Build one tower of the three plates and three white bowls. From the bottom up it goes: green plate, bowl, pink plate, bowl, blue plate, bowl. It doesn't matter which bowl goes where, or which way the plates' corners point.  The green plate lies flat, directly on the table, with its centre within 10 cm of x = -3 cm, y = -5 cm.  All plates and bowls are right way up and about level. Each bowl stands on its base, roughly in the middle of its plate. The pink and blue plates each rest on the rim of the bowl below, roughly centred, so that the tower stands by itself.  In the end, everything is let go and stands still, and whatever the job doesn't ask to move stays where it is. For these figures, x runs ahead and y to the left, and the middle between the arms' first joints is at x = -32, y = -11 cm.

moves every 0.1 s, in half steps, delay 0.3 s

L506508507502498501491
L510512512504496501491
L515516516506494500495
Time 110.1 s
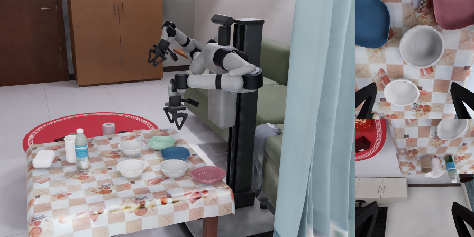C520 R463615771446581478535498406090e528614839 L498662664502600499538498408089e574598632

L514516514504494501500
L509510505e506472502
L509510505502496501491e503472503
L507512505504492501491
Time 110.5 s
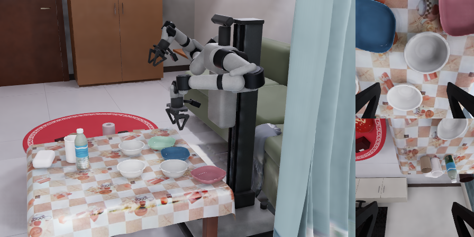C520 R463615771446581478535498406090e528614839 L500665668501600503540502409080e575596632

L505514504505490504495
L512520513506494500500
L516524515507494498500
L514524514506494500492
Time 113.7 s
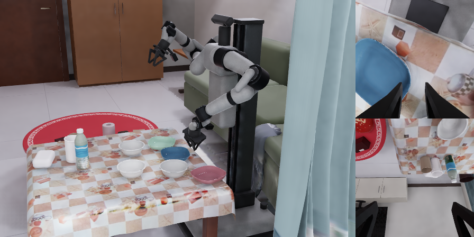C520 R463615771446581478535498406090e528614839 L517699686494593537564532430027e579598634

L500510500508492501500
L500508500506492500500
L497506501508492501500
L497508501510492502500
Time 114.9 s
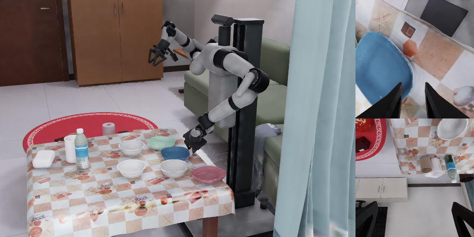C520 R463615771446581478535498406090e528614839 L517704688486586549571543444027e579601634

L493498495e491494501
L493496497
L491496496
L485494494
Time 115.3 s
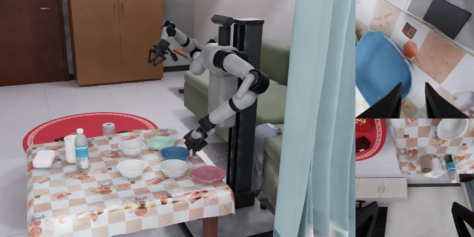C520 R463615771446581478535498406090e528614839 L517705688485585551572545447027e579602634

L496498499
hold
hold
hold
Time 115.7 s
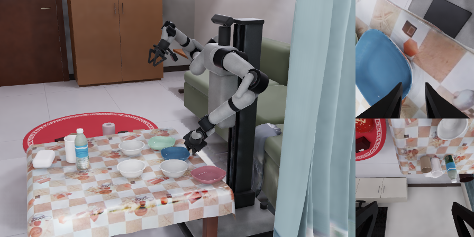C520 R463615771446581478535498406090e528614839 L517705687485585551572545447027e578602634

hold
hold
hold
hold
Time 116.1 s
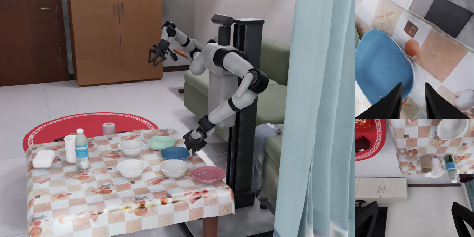C520 R463615771446581478535498406090e528615839 L516705688484584551572545447027e578602634

R501512498499500497491 L495510502
R501524498498500495491 L490520505
R501532498496500494495 L486524510500502500500
R501536498495500492500 L484526509
R501524498496500494500 L489520502
R501524498498500495491 L491516501
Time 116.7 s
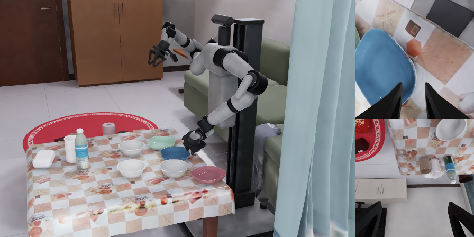C520 R463618770447582477535496406080e529615839 L514707689484584552572546448027e577605635

R503528497496500494491 L494518500
R503534497495502492495 L492522499
R501534496495502492500 L493522502498502499500
R501532496495500492500e501520498 L491520501
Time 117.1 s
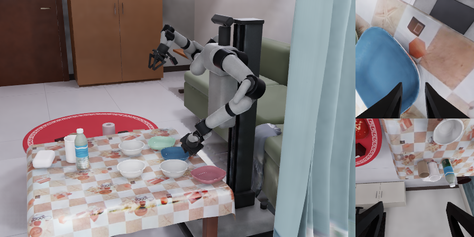C520 R464623770451583474535492407071e531617840 L512710690484584552571547448027e576609635

R501532496495500492492e501520496 L495516502
R498522499496502494492 L497512501
R499524497496502494495 L498510499
R502532494496500492500 L497510497
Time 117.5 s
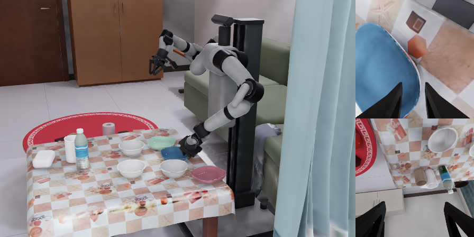C520 R464630769457585471534486407067e532620839 L511713691484584552571547448027e575613636

R501532496496500492500 L499510497
R501530496495500492491 L501508498498502499473
R503532497494500493491e506522496 L501506496498502499473
R504534495495500492500e505526493 L500504496498502499487
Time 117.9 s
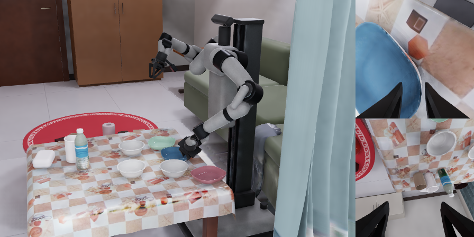C520 R464635769460586470533483407062e533622839 L510715692484584552571547448027e574614636

R500528496494502493500 L500502496
R496522499495502496500
R501526496496500494492 L501502496
R502530494496500492492
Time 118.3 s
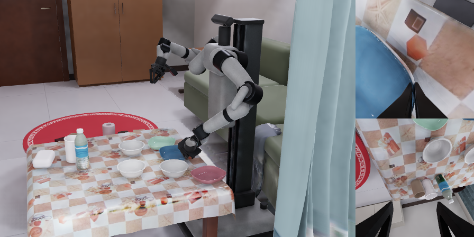C520 R464641768465587466531477408053e534625839 L510715692484584553571547447003e574615636

R502532494495500492495
R504532495495500492500
R504530495494500493500e503524493
R504530495494500493491e502526490
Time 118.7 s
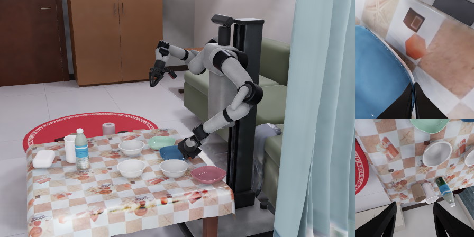C520 R464646767469588464530473409044e534627838 L510716691484584552571546447003e574615636

R499526497496500494491
R499526497496500494500
R502528494494500493500
R500526496496500494500
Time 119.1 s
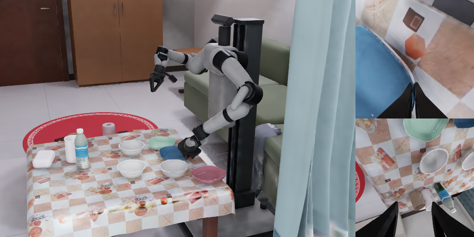C520 R465653766473588461528468409035e535630837 L510716691484584552571546447003e574615636

R499528497496500494492 L502496501
R499528497495500492492e499520491 L504492500
R499528497495500492500e500524489 L506488502
R496526499496502494500 L509488499
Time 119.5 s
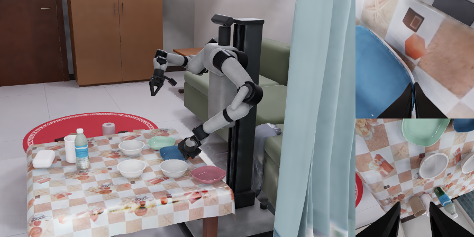C520 R465658765478588458527464411032e535632836 L510716691484584552571546447003e574615636

R496524500495502496500 L508488501
R499526497495500496500 L515490501501496498498
R499528497495500496500 L521490501
R500528496498500495500 L522488500500494500498
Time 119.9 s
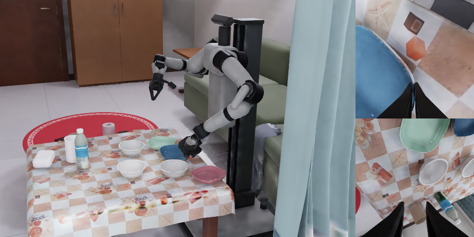C520 R466664764482587455524459412026e535636835 L511714692485584552570546446003e575613636

R500528496498502495500 L521488501502492501498
R498526495497502497500e502520488 L521490501502492501498
R499526497e506524485 L522492500500492500498
R496526499 L521492501500492500498
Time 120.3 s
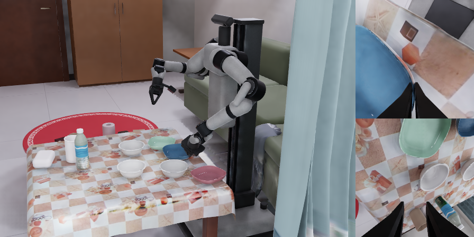C520 R466670764486587453523457413026e536638834 L515712692484584551572546447003e577610635

R497528497 L525494503502492501498
R500528496 L525496501502492501498
R500526496 L525496501500494500498
R500526496 L518496503500494500498
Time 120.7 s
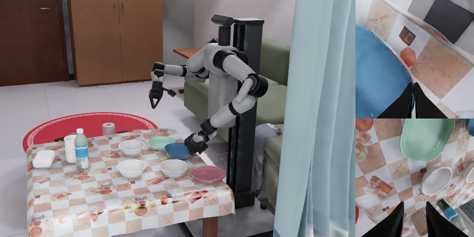C520 R466676763486587453522456413026e537642832 L519710691482584551574546450003e579606635

R498528495 L511498504501492503498
R498528495 L509498504501492503498
R500528496 L512498502502492501498
R500526496 L510498502502492501498
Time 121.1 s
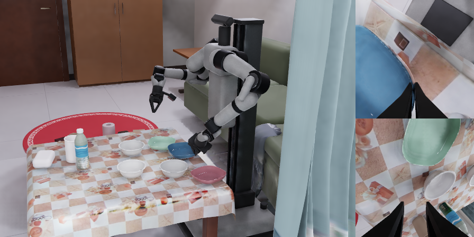C520 R466682762486587453522456413026e538645829 L522710691480585549575546453003e580603635

R500528494 L510498502502492501498
R498528493 L511498506502492501498
R500528494 L509498505502492501498
R500526496 L507498503502492501498
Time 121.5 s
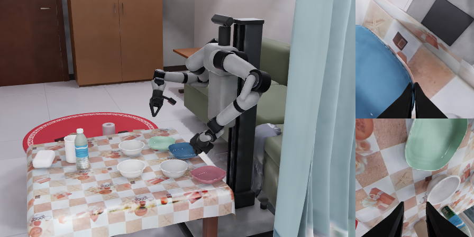C520 R466687761486587453522457413026e539648826 L524710691478584549577546456003e581602635

R500526494e501504496 L507498503500492500498
R500516496e498494506 L506498502500494500498
R501514498 L507498505502494501498
R503520499 L507498503502492501498
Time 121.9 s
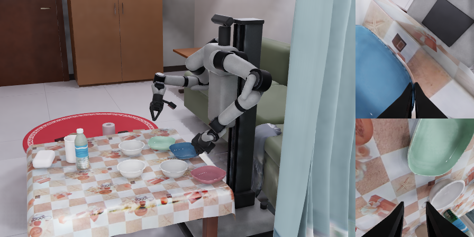C520 R467693760486587452522456413026e540651824 L525710691476585547579546459003e582601635

R504522495 L509498504502492501498
R500518496 L507498503502494501498
R501516496e497492507 L506498500502494501498
R500514496e495488513 L507498503502492501498
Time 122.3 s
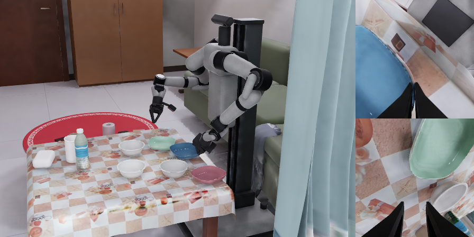C520 R466696760485587453522456413026e540651824 L526710691474584547580546461003e582600635

R501510498 L505498504500494500498
R505512498 L507498505500494500498
R503512499 L508498501502492501498
R503512497 L515500501503492499498
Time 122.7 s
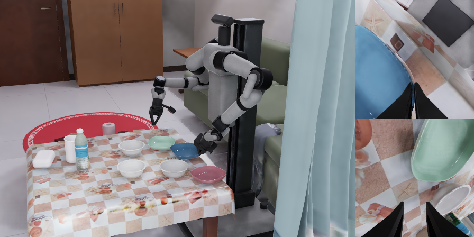C520 R466698759486587452522456413026e540651824 L527710691473584546581546463003e583600635

R503512497e497494507 L513500500500492500498
R503512497e496492509 L506498502
R504514500 L503496503
R503512499
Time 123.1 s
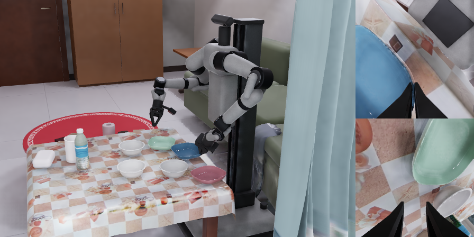C520 R466700759485587452522456413026e540651824 L528710691471585545582546466003e583599636

R501512498
R501512498 Le490494503
R501512498 Le490494503
R501512498 L488500493
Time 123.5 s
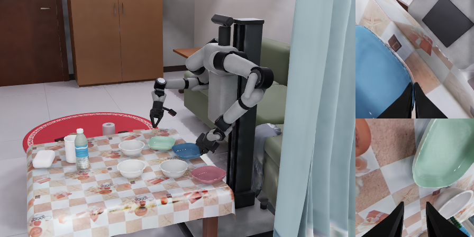C520 R467702759486587453523456413026e540650825 L529709691471584545582546467003e583599636

R501512498 L479496494
R499506497 L502500505
R499504497 L506500507
L504502501
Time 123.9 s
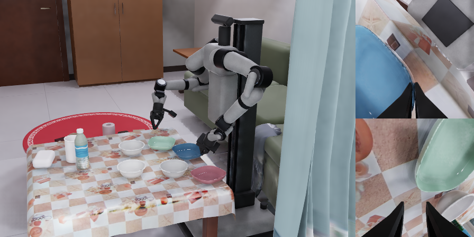C520 R467704759486587453523456413026e540651824 L528709690470585544582546467003e582598636

hold
hold
L503500503
hold
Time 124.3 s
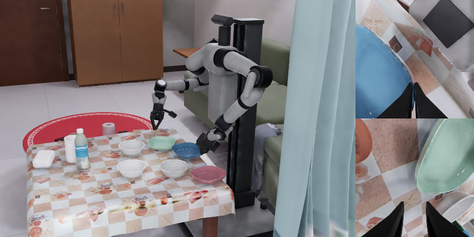C520 R467704759486587453523456413026e540651824 L529709691470584545582546467003e582598636

hold
hold
hold
R502510494 L502506501498500499498
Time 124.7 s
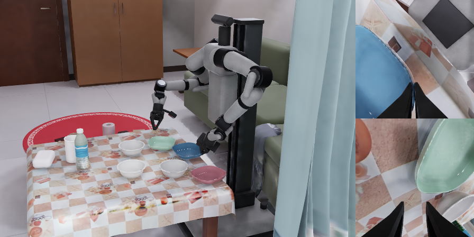C520 R467705758486587453522456413026e540651824 L529709692471584545582546467003e582598636

R506520489 L502512501494500498498
R509524486498502499500 L506518502493502495498
R507524486 L507520503491502495498
R505516491 L506514502495502496498
R505518493 L507512503
R503522493500502500500 L508512501
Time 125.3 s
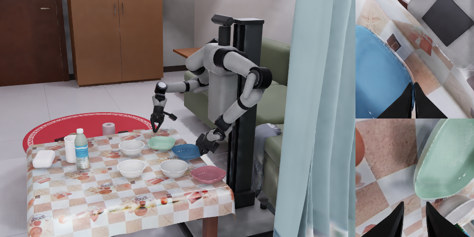C520 R468709756485587452522456413026e541653823 L528711691471586541583544466003e582599636

R507528488 L506514500497500497498
R504518491500502500500 L506510502
R503514493 L504512501
R501514492 L504512500
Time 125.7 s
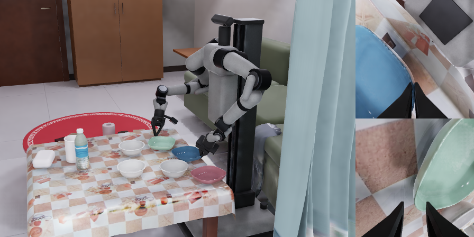C520 R469713754486587452521455413026e541654821 L529713692472587541583543466003e582601636

R502510494500500500474 L504510500498502499514
R500504500500500500474 L503506499498502499514
R497500501499500502487 L503504499498502499512
L503504499
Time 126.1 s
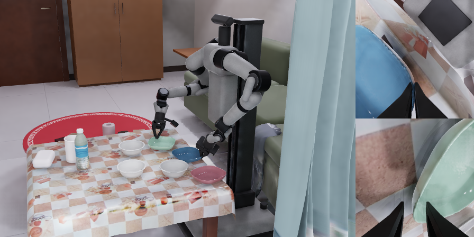C520 R470716752486587452520455413014e541654820 L529715692472587541584543466004e581602636

L508494496
L513484494
L515474493
R501480498 L522470487499498497500
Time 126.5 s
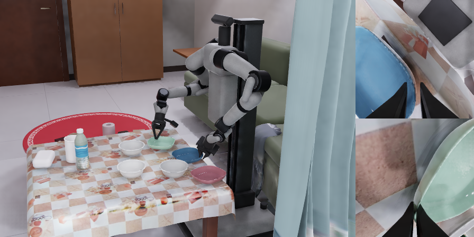C520 R469716752485586452521455413003e542654820 L529715692472587541583543465015e582601636

R500462496 L520466480496498499500
R499462491500502500497 L520474475496496500512
R500472487 L519482473496496500512
R499476487500504500497 L517488472496496500507
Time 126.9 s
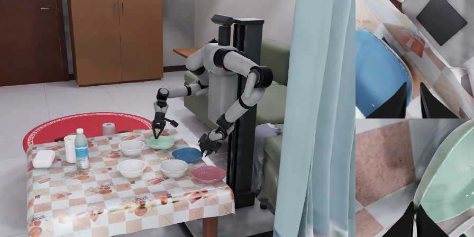C520 R469713752485586452520455413003e542654820 L533710691473588539584542466015e583596636

R497476486 L515486471495496502500
R498482489 L512490479
R498484482500502500497 L513492477496496500500
R496482475500504500497 L512492474
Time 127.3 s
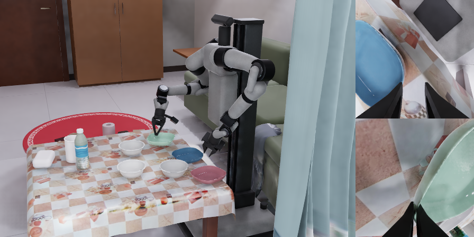C520 R470708750485587452518455413003e542655820 L536707686471589537585541467026e585590637

R497480469e501514481 L515492471496496500500
R499482470499502502497e501516479 L515490471496496500500
R499482470 L518492475
R501486468497502501497 L516492474498496499500
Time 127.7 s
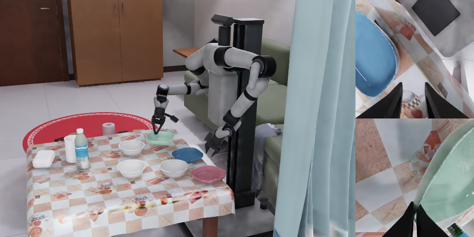C520 R469706746483587454516456412003e541656819 L538706681470589533585541468026e586587638

R497488469 L517494472496496500500
R497490467500504500497 L518494470496496500500
R495488468 L519496471496496499500
R496488471 L518496470496496499500
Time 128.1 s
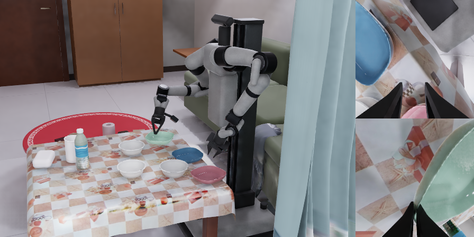C520 R469704741483587453515455412003e541658816 L540704677468590531586541469026e586584638

R496490471499502502497e499516474 L515494471498496499500
R497494469e502518471 L517494472498496499500
R496494466499504502497 L518494470496496500500
R494494470 L515494471496496500500
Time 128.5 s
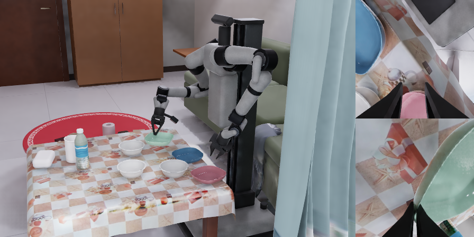C520 R469703735482587454513455412003e540659813 L543704671467590528587540471026e587581639

R493496474502504501497 L516494474496496499500
R495498473 L517494472496494499500
R495500473500504500497 L518494470497494501500
R495504473 L520496469498496499500
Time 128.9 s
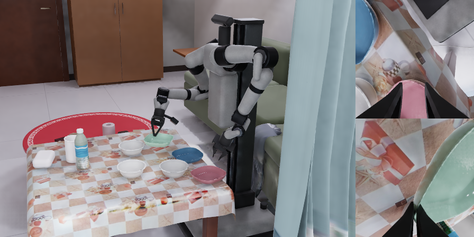C520 R469702728481586453512455412003e539662808 L545703666467591525587540472026e587578640

R493504472502504501497 L520496469496496499500
R495502473e500512470 L514494473e511490511
R495502474501504503497e502512471 L512494473496496500500e511490511
R495506473 L505494470495496502500
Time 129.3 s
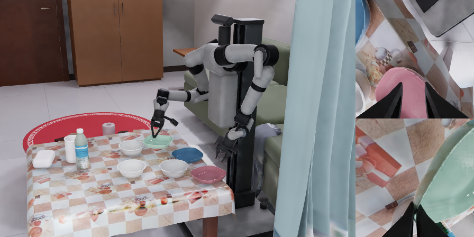C520 R468702722480586453511455411003e539664804 L548703661466591522588539474026e588576641

R498508471500504500497 L495492474498496506500
R495506474 L505494474
R496504475 L509496471496496500500
R496504483 L503494482
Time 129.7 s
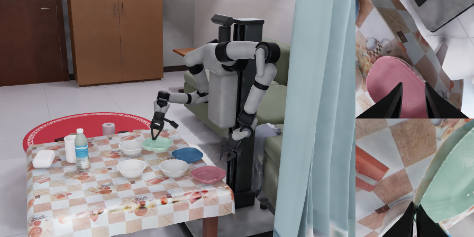C520 R468703717479586454509455411003e539665800 L552702657465592519589538476026e589575642

R494504487500504500497 L505494481
R496504488 L508496478496496500500
R499506485 L507496475496494500500
R499506487500502500497 L505496481496494500500
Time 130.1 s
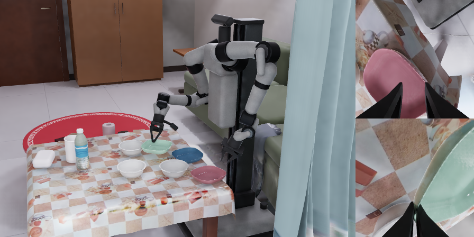C520 R467704714478586454508455411003e538666797 L553702654465592517589538476026e589574642

R498504489502504501497 L508496479496496500500
R499500491 L506496485
R498504493 L506498485496496500500
R498508495500504500498 L505498487496494500500
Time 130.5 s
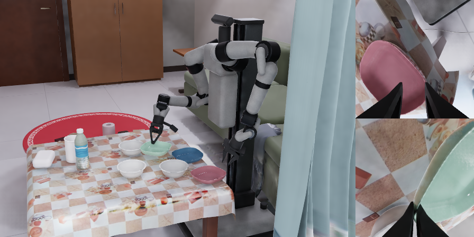C520 R467705711477586455506455411003e538667795 L554702650464592514590538478026e589574642

R499508491 L507498486496494500500
R502504490498504499498 L510498491496494500500
R504508491 L511498489496494500500
R501508492500504500497 L508498490496494500500
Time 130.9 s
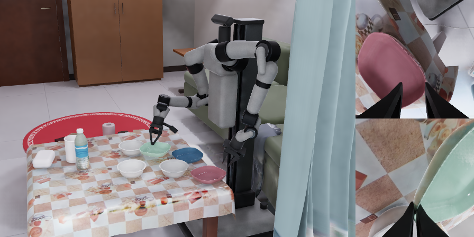C520 R467706710476586456505455411003e539667793 L554702648463592511590538479026e590574643

R501510492 L509498488496494500500
R501508492500504500497 L510498491496494499500
R503510493 L510498491496494499500
R504510491498504499497 L510500491496494499500
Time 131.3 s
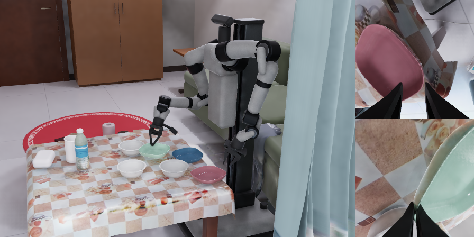C520 R466707709475586456503455411003e539668792 L555702646462592506590538481026e590573643

R503510493 L512500492496494499500
R503510493e499498504 L512500492
R501506496e496498505 L510500495
L507498498
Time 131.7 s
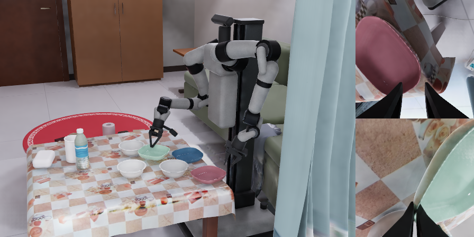C520 R467709708474586457501455411003e540668791 L555702644462593502591537483026e590573643

L506498500
L504498500
L504500500
L504500500
